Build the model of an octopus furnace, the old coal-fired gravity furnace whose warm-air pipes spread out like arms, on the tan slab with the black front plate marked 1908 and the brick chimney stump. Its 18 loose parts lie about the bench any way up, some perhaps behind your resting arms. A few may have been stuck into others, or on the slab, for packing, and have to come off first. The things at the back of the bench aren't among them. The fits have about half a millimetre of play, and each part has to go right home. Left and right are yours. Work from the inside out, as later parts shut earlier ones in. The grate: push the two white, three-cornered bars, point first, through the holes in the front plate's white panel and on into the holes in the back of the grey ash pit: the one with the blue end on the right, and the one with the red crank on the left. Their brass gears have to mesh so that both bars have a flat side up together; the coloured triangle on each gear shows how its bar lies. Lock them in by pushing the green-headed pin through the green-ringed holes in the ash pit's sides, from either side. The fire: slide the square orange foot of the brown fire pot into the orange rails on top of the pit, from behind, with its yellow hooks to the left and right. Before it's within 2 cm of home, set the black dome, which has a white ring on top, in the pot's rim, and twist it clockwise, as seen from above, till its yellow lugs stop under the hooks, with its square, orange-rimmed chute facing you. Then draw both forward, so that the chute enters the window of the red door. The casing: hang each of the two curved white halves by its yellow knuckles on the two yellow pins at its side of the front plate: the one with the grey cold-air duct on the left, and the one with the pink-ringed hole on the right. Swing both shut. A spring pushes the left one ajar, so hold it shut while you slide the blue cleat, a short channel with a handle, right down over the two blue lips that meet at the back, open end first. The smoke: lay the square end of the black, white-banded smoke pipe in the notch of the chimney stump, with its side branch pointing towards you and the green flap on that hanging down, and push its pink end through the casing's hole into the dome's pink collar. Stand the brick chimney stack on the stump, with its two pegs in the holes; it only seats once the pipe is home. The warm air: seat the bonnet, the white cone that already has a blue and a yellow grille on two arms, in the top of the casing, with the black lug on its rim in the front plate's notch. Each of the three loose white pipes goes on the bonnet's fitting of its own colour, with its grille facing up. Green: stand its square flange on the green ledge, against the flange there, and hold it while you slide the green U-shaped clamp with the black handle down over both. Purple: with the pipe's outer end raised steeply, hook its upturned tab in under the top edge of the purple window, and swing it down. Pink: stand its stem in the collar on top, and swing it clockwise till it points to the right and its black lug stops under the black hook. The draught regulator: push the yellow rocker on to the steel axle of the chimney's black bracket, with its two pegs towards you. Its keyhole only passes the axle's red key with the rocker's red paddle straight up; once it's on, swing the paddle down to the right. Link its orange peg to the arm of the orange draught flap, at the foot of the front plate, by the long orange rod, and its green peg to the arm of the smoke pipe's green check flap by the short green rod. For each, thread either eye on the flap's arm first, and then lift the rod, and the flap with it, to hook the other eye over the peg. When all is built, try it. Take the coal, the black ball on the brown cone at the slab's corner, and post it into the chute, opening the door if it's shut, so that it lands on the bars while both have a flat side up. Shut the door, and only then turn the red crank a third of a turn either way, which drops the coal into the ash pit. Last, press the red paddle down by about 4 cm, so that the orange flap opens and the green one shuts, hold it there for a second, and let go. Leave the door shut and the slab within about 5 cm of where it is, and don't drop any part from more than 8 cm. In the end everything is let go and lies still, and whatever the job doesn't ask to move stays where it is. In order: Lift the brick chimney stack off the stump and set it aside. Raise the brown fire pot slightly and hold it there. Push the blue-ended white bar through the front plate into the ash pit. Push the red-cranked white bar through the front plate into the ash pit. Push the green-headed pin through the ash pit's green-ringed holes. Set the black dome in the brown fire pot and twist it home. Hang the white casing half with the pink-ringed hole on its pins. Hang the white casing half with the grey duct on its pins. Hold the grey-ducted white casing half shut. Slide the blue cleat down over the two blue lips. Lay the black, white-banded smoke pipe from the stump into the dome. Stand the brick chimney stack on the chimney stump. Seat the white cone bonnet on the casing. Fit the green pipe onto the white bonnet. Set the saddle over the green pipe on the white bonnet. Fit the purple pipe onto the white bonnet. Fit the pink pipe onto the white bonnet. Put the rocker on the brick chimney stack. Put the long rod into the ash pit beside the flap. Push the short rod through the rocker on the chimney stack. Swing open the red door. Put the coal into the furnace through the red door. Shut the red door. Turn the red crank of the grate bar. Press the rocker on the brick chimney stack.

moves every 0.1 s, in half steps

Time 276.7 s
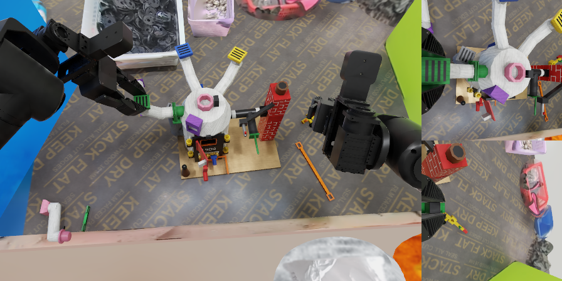C566 R566648343514571569598499481015e623627255 L466655347551586506513499401036e398618272

R443466490502494500490
R429460488502492500490
R453470491
R452472495504494498490
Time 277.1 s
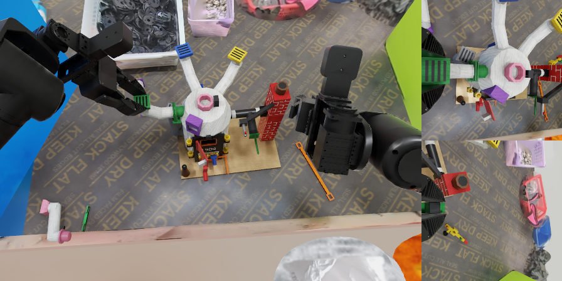C566 R555643341511571570599499485015e621618260 L466655347551586506513499401036e398618272

R439472494502494500490
R425468493502492500490
R452476495
R452478497502494500490
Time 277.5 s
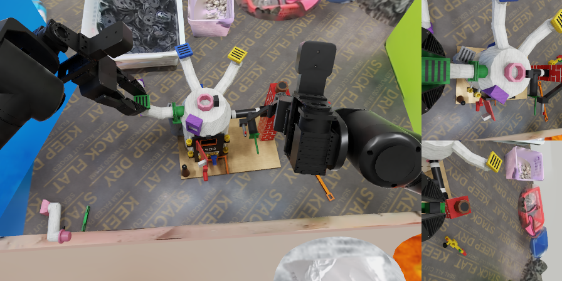C566 R544639340508571570599499489015e616611266 L466655347551586506513499401036e398618272

R440476496500494502490e468458526
R426470497502494500490e458450533
R452476499
R452478497502494500490
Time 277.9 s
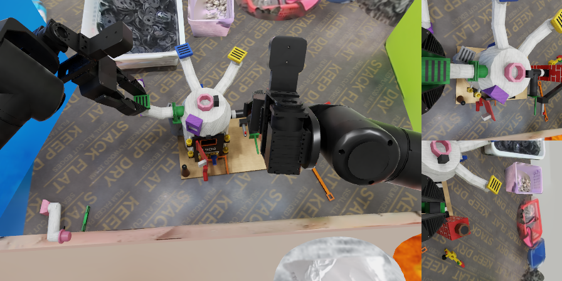C566 R532636339506570571600499493015e609604271 L466655347551586506513499401036e398618272

R442476498500494502490
R426470495500492502490e451452525
R452478497e469450510
R452480503504496500490
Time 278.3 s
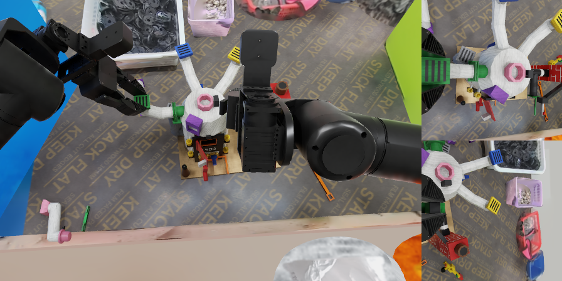C566 R522632338502571570600500497015e603598275 L466655347551586506513499401036e398618272

R438484506502496500490
R422484503500492500490
R452486503e464460506
R455496513502496502490e464458502
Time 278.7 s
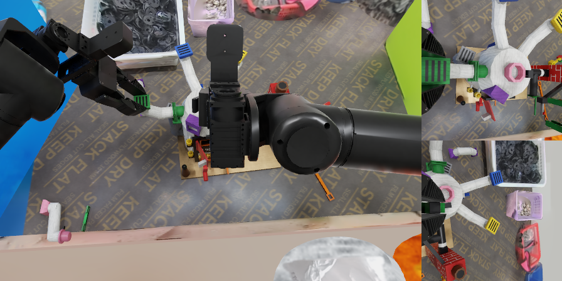C566 R509631339499571570600500501015e592593279 L466655347551586506513499401036e398618272

R447504525504496500490
R432514526502494500490
R455508517
R457512517500496500490e460474503
